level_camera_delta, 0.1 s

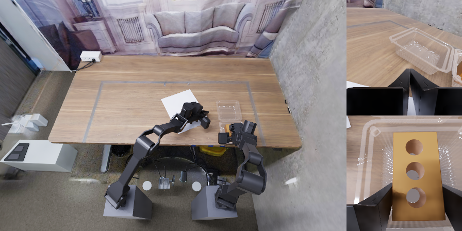R 336 946 429, -1 83 55, 100 0 2, 48. L 205 919 572, 84 30 45, 52 -21 -83, 0. Camera 977, 0 86 51, 100 0 0

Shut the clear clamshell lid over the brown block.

R500500500500500500456 L513505498507504505500
